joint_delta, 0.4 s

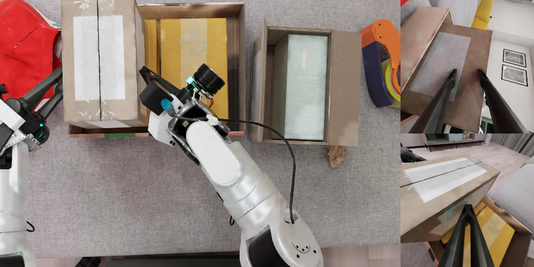R joints -63 7 51 58 26 9 12, 400 84 155, 63 63 -45, 75 -64 17, 0. L joints -33 32 -9 36 -123 5 44, 388 214 148, 77 -60 -19, 27 4 96, 37. Camera 296 10 846, 2 -2 -100, 5 -100 2

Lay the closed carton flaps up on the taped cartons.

R509489500469504508507500 L490506498522499486529501
